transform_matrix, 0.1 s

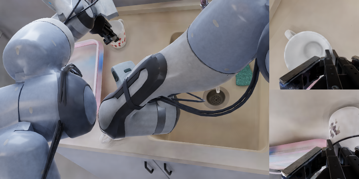R 482 232 71, 24 59 -77, -91 41 4, 9. L 786 187 78, 17 -24 -96, -98 -17 -13, 8. Camera 7 -13 856, 55 17 -81, -16 -94 -31
right matrix: -0.338 -0.910 0.240 0.482 -0.690 0.413 0.595 0.232 -0.640 0.035 -0.767 0.071; gripper: 0.009
left matrix: 0.128 -0.977 0.170 0.786 -0.956 -0.168 -0.241 0.187 0.264 -0.131 -0.956 0.078; gripper: 0.008

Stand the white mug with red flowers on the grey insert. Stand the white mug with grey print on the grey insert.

right matrix: -0.334 -0.911 0.241 0.482 -0.692 0.411 0.593 0.231 -0.640 0.032 -0.768 0.071; gripper: 0.002
left matrix: 0.128 -0.977 0.169 0.787 -0.956 -0.167 -0.241 0.187 0.264 -0.131 -0.956 0.078; gripper: 0.002
